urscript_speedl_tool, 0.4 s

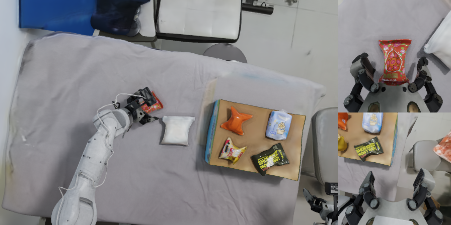R 516 1086 -214, 1 82 57, 100 1 -2, 109. L -78 1309 88, 53 77 36, 56 0 -83, 117. Camera 1334, 0 100 4, 100 0 0

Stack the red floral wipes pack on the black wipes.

speedl(in_tool([0.000, 0.000, 0.000, 0.00, 0.00, 0.00]), a=5) # right
rq_move(24) # right
speedl(in_tool([-0.009, 0.000, 0.012, 0.01, 0.01, 0.01]), a=5) # left
rq_move(122) # left
